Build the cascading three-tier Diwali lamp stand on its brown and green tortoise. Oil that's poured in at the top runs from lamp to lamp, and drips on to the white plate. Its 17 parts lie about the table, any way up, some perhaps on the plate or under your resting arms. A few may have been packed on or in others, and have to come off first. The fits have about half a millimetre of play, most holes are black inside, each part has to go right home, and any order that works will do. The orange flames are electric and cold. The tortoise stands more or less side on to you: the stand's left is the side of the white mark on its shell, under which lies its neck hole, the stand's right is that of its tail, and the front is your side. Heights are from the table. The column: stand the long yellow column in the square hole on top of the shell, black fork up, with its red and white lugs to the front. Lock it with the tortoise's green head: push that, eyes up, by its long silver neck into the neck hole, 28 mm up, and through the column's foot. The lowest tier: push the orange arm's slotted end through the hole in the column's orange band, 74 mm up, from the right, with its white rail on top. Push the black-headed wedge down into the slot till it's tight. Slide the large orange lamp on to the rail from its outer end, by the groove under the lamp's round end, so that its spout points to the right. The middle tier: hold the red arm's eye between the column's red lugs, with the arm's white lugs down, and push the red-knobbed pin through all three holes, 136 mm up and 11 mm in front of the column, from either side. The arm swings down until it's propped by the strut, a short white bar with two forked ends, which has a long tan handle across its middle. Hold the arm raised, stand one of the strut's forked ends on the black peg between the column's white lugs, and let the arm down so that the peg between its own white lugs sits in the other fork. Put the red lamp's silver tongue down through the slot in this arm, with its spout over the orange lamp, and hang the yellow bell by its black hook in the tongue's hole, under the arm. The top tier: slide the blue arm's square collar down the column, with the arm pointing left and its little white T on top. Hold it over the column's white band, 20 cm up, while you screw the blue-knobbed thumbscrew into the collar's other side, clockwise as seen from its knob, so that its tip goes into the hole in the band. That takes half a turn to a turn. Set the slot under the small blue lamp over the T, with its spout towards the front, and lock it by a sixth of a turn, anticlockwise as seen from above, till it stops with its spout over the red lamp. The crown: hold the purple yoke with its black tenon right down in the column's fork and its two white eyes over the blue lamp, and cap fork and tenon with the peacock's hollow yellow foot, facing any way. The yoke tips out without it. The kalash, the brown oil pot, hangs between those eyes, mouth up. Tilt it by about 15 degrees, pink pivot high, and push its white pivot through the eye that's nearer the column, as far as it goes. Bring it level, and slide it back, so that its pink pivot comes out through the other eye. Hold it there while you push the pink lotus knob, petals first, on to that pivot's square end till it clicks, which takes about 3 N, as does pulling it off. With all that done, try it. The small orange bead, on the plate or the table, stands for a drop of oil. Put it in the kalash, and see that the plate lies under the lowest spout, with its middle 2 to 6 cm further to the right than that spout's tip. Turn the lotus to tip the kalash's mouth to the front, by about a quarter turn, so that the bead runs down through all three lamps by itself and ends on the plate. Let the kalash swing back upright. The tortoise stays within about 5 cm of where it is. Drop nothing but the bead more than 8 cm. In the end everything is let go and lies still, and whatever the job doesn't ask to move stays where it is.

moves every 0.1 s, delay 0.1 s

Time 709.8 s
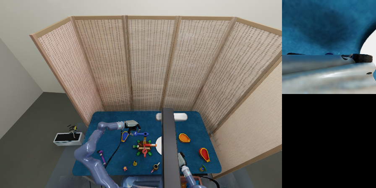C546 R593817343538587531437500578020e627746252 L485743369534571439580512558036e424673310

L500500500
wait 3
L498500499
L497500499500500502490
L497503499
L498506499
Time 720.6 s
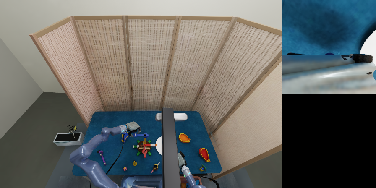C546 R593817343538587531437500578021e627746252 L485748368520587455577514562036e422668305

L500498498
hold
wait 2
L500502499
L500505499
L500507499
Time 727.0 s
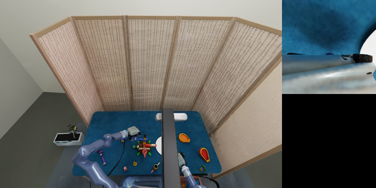C546 R593817343538587531437500578021e627746252 L485769368518589459578512562036e415686309

L499505500
L499505500
L499505500
L499504500
L499502500
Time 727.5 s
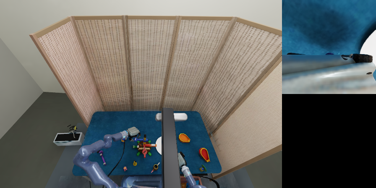C546 R593817343538587531437500578021e627746252 L485771368518589459578512562036e415688309

hold
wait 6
L500501501500501500490
L500502501499501499490
hold
L500502501
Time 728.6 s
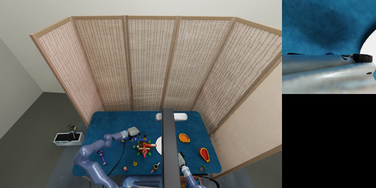C546 R593817343538587531437500578021e627746252 L485772369519589458578512561036e415688310

L500502502
hold
hold
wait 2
R494496502502496493490
R488492505505493486490
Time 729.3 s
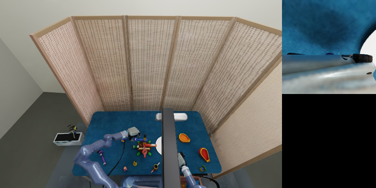C546 R593817343540586532437501578021e627747252 L485772369519589458578512561036e415689310

R482490506506491484490
R482490507506490485490
R483490507505490485490
R483491507505491484490
R483491506505491484490
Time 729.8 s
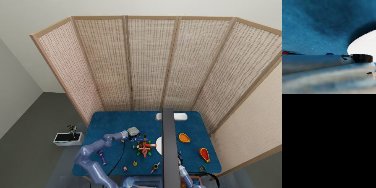C546 R586812346555569546428511568021e626748253 L485772369519589458578512561036e415689310

R483491507506490484490
R483490507506490484490
R483490507505491484490e496504498
R484491507505491484490e496504496
R485492506505491484490
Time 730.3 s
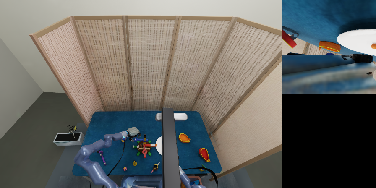C546 R577806350564543564423529557021e625750254 L485772369519589458579512561036e415689310

R485491506505491484490
R484491506505491484490
R484491506506491484490
R484491506505491484490
R484491506505491484490
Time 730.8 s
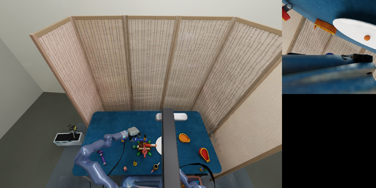C546 R569801353561515578426546549021e623752254 L485772369519589458579512561036e415689310

R485492506505491484490
R486492506505491484490
R486491506505491484490
R485491506505491484490
R485492506505491483490
